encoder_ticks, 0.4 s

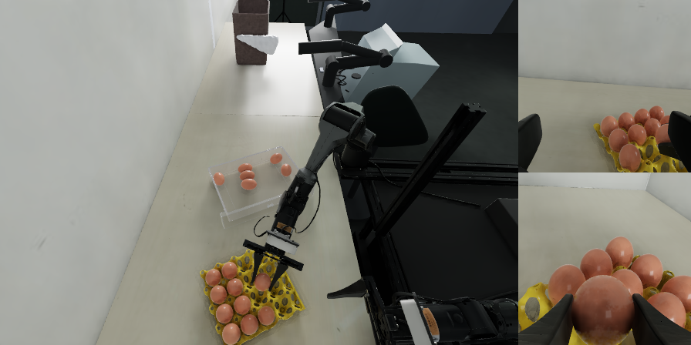R joints 51 132 -76 -32 -35 14, 329 194 91, 34 87 -36, 94 -32 11, 41. L joints 6 1 1 -2 10 -3, 185 309 224, 99 8 -12, 9 -99 5, 98. Camera 330 399 736, 3 -66 -75, -100 -5 0
2630,3546,1182,1683,1651,2207,41,2117,2061,2055,2031,2160,2019,98

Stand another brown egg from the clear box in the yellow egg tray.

2624,3615,1120,1647,1600,2291,31,2117,2061,2055,2031,2160,2019,98
